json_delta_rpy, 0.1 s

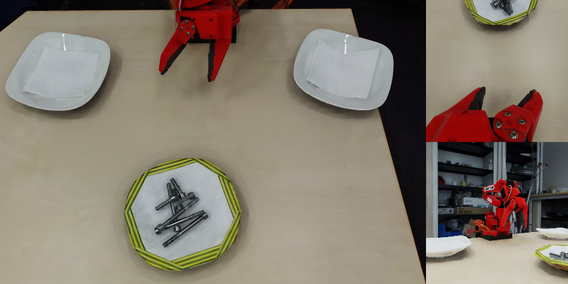R 137 -15 61, 46 -1 -89, -5 -100 -2, 56. Camera 460 10 457, -47 0 -88, 0 100 0

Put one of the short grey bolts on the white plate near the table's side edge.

{"arm": {"position": {"x": 8.7, "y": -2.7, "z": 0.0}, "rotation": {"roll": 1.3, "pitch": 0.7, "yaw": -3.5}, "grip": 0.13}}
